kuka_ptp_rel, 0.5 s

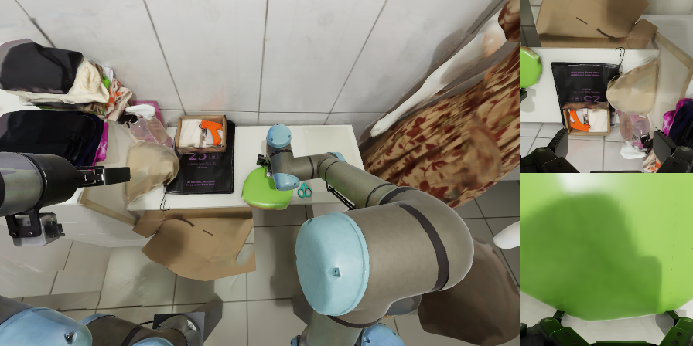R joints 97 -60 106 -145 -94 22, 600 -77 15, 15 -4 -99, 24 97 0, 87. L joints 73 -126 111 -105 -83 -15, 381 327 443, 50 -1 -87, 0 100 -2, 88. Camera 175 33 850, 44 -5 -90, -5 -100 3

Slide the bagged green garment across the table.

R: PTP_REL {A1 0.31, A2 -2.49, A3 3.99, A4 -0.56, A5 -0.06, A6 2.04}
R: GRIP(87.3)
